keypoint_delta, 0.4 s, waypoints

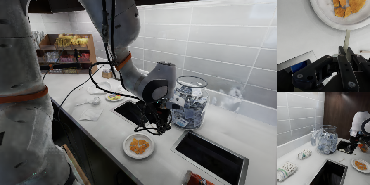R 100 490 490, 0 100 -1, -39 0 92, 9. Camera 550, 0 48 88, 100 1 0

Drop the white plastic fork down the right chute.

R579503467488499506514499492
